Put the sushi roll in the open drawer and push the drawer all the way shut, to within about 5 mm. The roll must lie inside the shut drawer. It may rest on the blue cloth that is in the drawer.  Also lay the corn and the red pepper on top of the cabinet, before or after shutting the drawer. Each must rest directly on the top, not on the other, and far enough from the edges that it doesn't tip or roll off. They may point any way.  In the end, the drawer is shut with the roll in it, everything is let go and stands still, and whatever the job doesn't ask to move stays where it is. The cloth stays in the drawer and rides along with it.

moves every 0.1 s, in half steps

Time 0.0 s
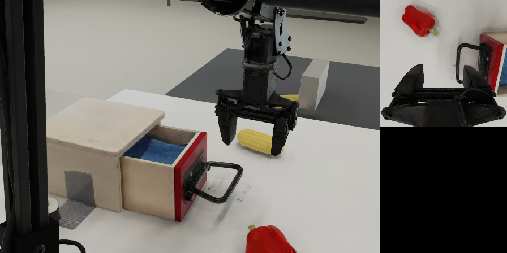C527 R518565371502600504408500538056

R504504487500484500500
R511502473500470498500
R512504468500468498500
R512504468500466498500
R509502471501464496500
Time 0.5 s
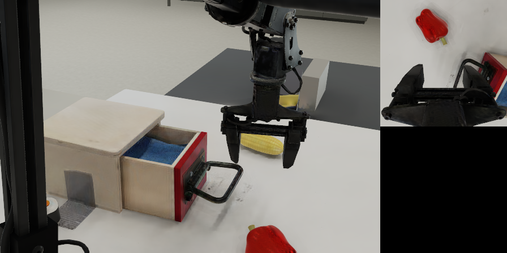C527 R520568365501600504401500511056

R509504471500464498500
R509506471500464498500
R511508471500466498500
R509510471500466498500
R509510473500464498500
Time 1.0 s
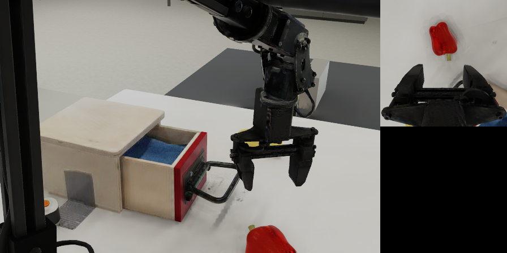C527 R523572359499600503403500476056

R506516475498464498500
R506522477498466498500
R503512484498480500500
R502512486498480500500
R504516487500472498500
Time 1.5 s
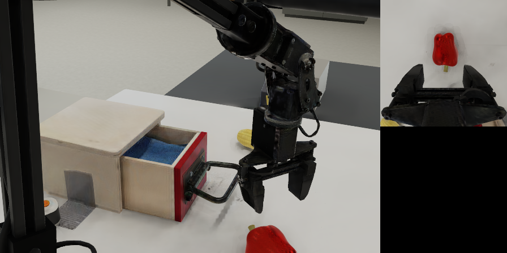C527 R524575356499600504413501451056

R502514488498480500500
R501514492498488500500
R501514494498488498500
R501514494498488500500
R501514494498490500500
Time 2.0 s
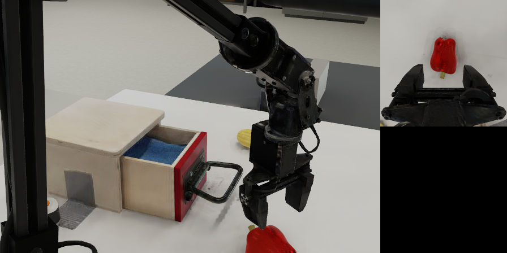C527 R524579355499600504419501442056

R501514494498490500500
R501512494498490500500
R501506496
hold
hold
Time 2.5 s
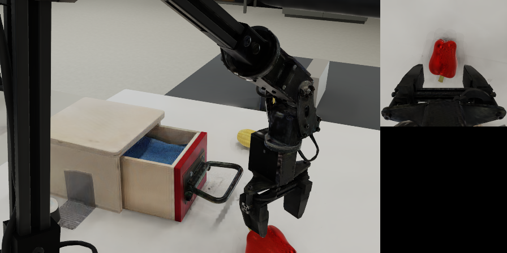C527 R524582355498600503421501438056

R503498496
R503498496
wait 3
R498520502500496498500
R495542503500492498500
R494550501
R494550501
R496536501
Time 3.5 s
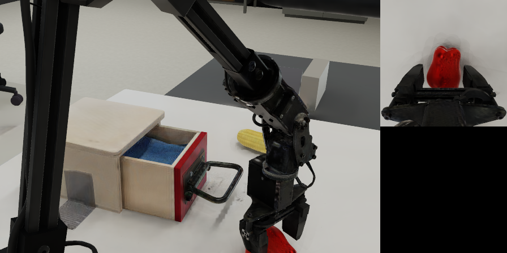C527 R524590355500600504423503436056

R496526499
R498514502498500502474
R498504502498500500474
R498502502500500500485
R498502502500498500487
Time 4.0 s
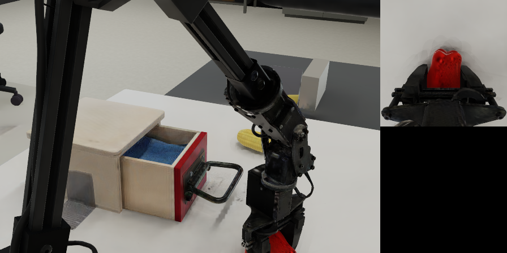C527 R524593354499600503423502436045

R497500504500498500487
R497502504500500502487
R501480504500500500490
R503460507502500498490
R492438513
R484420522
R491446519505498495490
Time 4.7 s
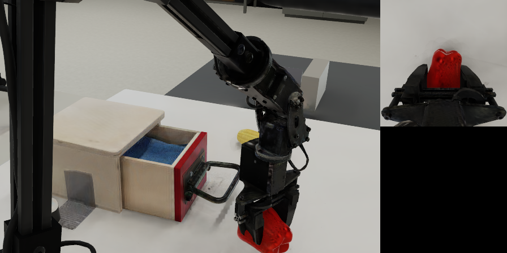C527 R521584355498600502424500435045

R500476512
R501492506
R501494506
R503492507
R501494504
R501494504
R500496502
R502496502
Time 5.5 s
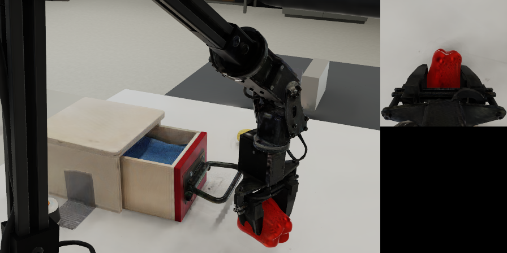C527 R521582356499600503424502435045

hold
hold
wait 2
R493478503
R489456506
R474448522
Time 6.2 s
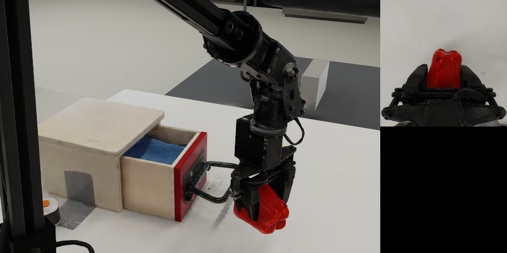C527 R520578356499600503424501435045

R460452530
R452462532
R449468534
R447474535
R447478537500500500490
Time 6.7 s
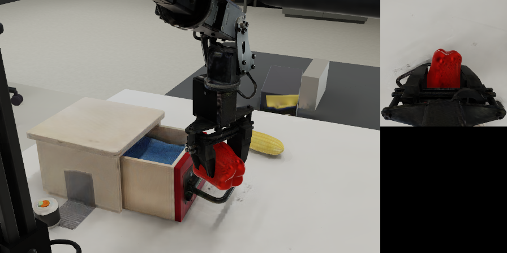C527 R508568365499600503424501435045

R445480535
R445482535
R445488535
R445492537
R443492535
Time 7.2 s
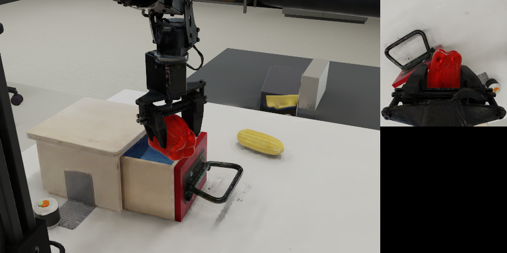C527 R493563375499600504423502436045

R443490535
R443494537
R443494537
R443496537
R443496537
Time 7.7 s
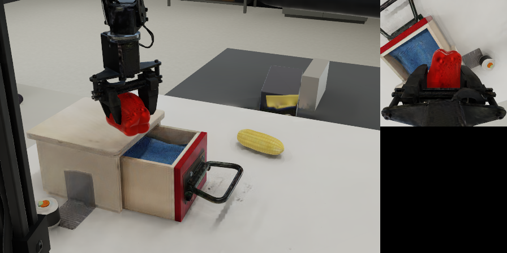C527 R478560384499600504423502436045

R441498536
R443498537
R443504537496500501490
R443508537
R466508520
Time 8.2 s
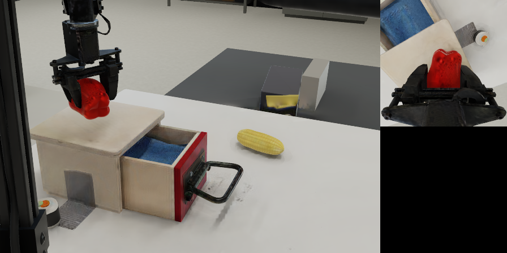C527 R464559393499600503423501436045

R473514518500498500490
R472518523
R468520523
R479516515
R491520507
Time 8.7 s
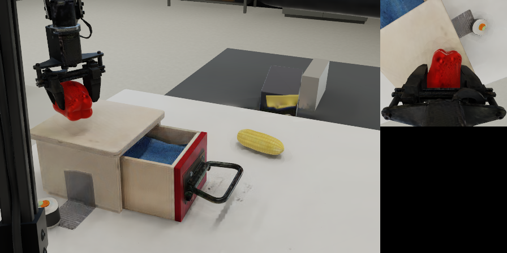C527 R458561396499600503424501436045

R495524503
R496526501
R496526501
R496526497
R496528497
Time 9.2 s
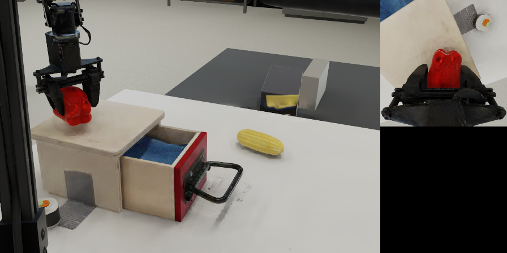C527 R457564398498600505423502436045

R496526497
R496524497
R498518498496500499514
R501514496496500499513
R501510496496500499509
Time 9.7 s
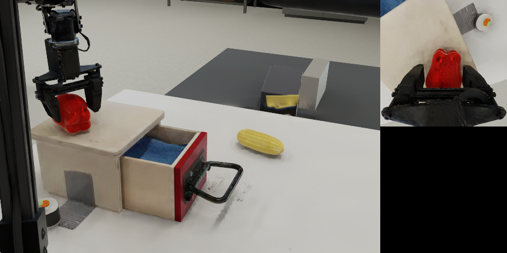C527 R456566398498600504423501436055

R501510496
R500510498
R500510498
R500508498
R500506498
R500504498
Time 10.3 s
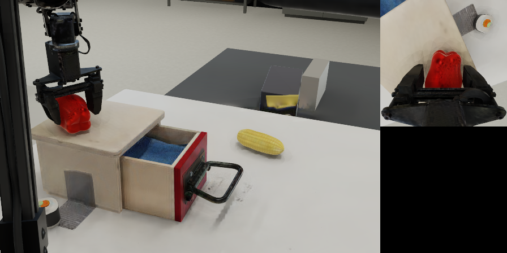C527 R456567398499600503423501436056

hold
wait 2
R500478500
R500454502502500500500
R500432502506504501500
R497414504508506501500
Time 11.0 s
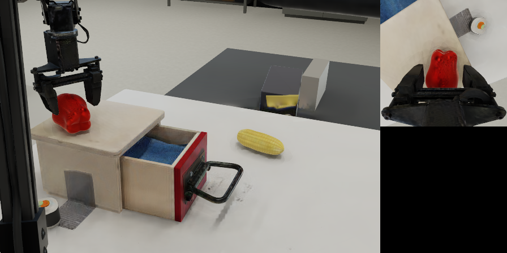C527 R457561397499600500422499437056

R491442482506510501500
R486482461506512501500
R481506446504510501500
R481516444502512500500
R480518442502512500500
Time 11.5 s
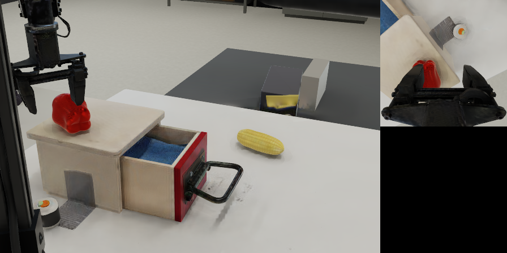C527 R453559386499600502415500447056

R482518442502510500500
R484528451502510500500
R487538459504512501500
R491550472502512500500
R493554483500510500500
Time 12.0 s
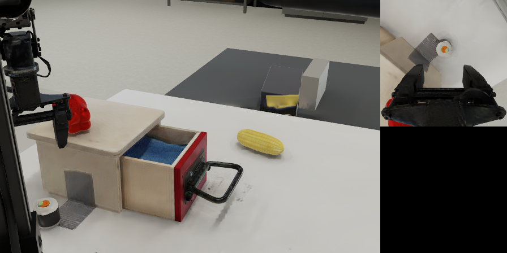C527 R449569375499600503409501458056

R497552491498510500500
R499550494498508500500
R501542496500506500500
R502522498
R500518500500502500500
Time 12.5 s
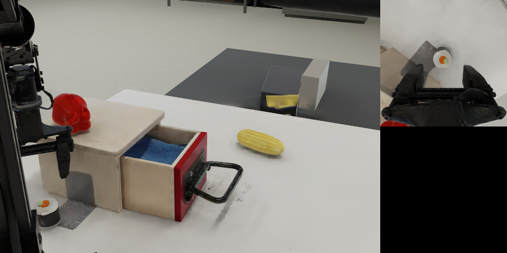C527 R449579374500600503407501463056

R500520500500504500500
R500522498
R500518500
R500514502500502500500
R500514502
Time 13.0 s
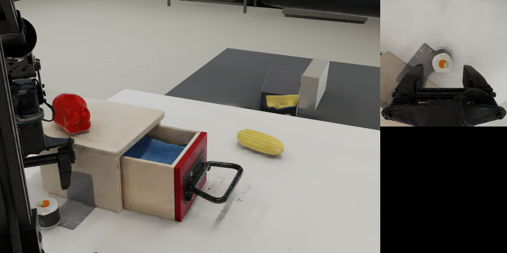C527 R449583374500600502406501465056

R500516500500502500500
R500512500
R500506500
hold
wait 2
R504518503502502500500
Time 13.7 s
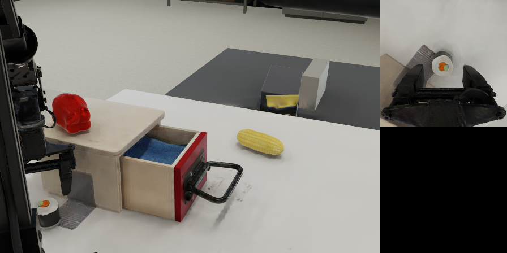C527 R449585374500600503406501466056

R508536503
R508542499
R507538497
R504528499500502498491
R506520501500502498491
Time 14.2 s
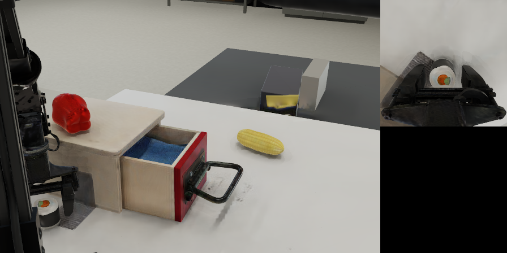C527 R449594374500600503406501467050

R504510501498500500467
R504504501500500500472
R504500501500500500485
R504500501500500500487
R504500501500500500487
R504500503500500500487
R501480504
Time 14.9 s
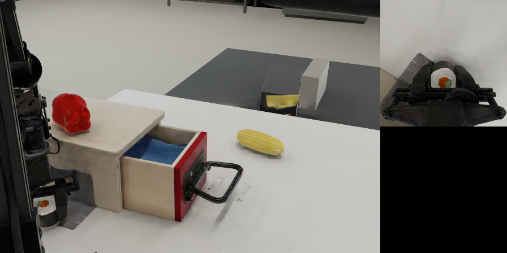C527 R449595374500600502406501467033

R501460508502500500490
R501436508504494501490
R498416510506486501490
R498442510506490503490
R498476510506498503490
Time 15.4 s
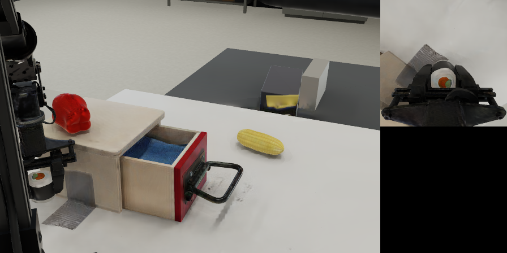C527 R449583374500600503408501462033

R501492506
R501494506
R501494506
R501494506
R499496504
hold
R500496502
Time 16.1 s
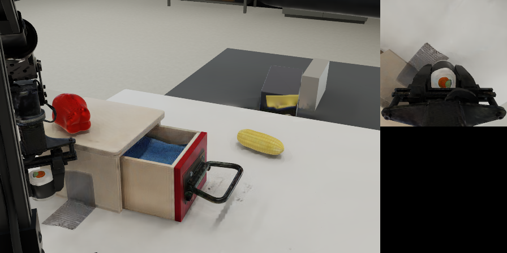C527 R449583374500600503408501462033

hold
hold
R502476502500492500490
R504452503500484500490
R515432509504478501490
R525424510502476500490
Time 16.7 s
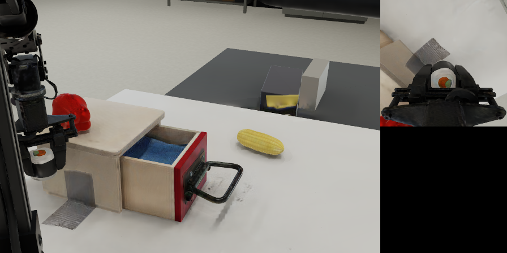C527 R451573375500600502414501449033

R538434517502480500490
R547448520504480501490
R553466521500482500490
R557476522498482500490
R559482522498482500490
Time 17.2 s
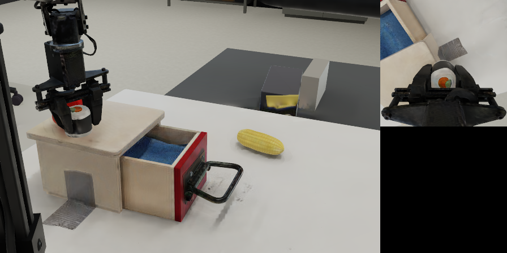C527 R464561381500600503427502432033

R559484522500482500490
R559484524498482500490
R557484524498482500490
R561490525498482500490
R561496523498482500490
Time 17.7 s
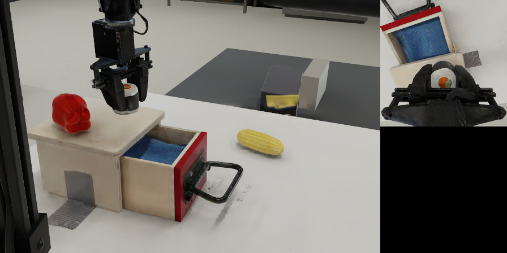C527 R479556387499600503442502418033

R553520519498484500490
R544540516498484502490
R529558511498482502490
R519568507498482500490
R508568501496482499490
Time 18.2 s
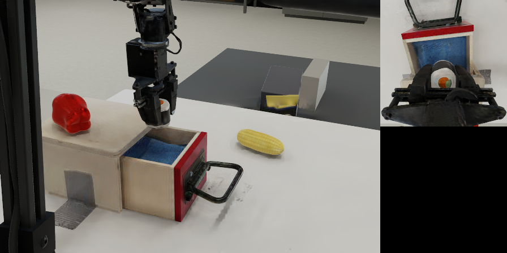C527 R488566392499600504457504410033

R501564494494484501490
R499552494496488501490
R499532494498494502490
R499528494
R499528494
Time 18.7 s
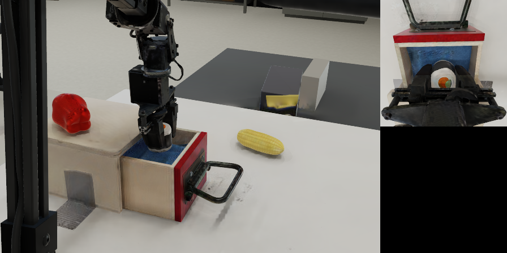C527 R488574392499600504464503407033

R497530493
R499528494
R499524496
R499526494
R499526494496498499490
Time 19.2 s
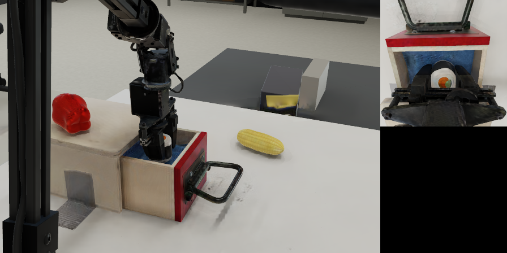C527 R488578392499600504465503407033

R497522493
R497516493498500502514
R497512493498500502513
R499510496498500502508
R499510496
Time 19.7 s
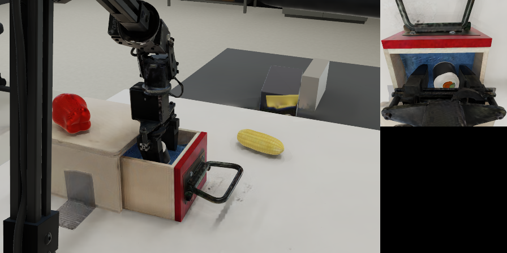C527 R488580392499600503465503406044

R497510495
R497510495
R499508496
R498504498
hold
